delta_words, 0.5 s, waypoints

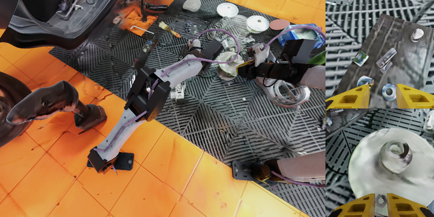R 354 482 358, -42 65 63, 83 1 55, 12. L 123 525 441, -14 66 74, 99 2 16, 28. Camera 565, -3 95 31, 100 3 0

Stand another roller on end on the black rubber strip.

R right 4 down 14 away 9 tipaway 0 close 12 L right 7 down 17 away 2 tipaway 0 close 1
